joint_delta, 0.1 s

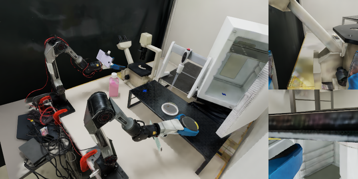R joints -20 76 -15 5 -49 -41, 390 -441 266, 91 -37 -18, 38 92 8, 86. L joints 3 92 -32 3 -52 141, 511 297 242, 99 3 -10, 2 -100 -9, 139. Camera -225 -589 855, 59 54 -60, 73 -67 12

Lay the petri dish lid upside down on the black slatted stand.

R503526514500467472474
